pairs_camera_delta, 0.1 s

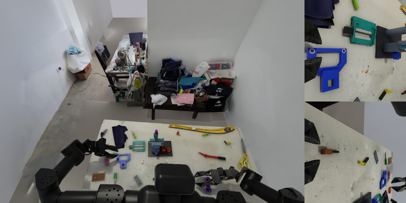R 295 540 1039, -87 34 35, -5 -77 63, 32. L -267 390 1140, 69 41 59, 9 77 -63, 26. Camera 1182, 1 -63 -77

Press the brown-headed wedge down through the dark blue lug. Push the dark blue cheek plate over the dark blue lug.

R: position x=+0 y=+0 z=+0 rotation rx=+0.0 ry=+0.1 rz=+0.0 | L: position x=+1 y=-1 z=+0 rotation rx=-0.3 ry=+0.2 rz=-0.1 grip=-1
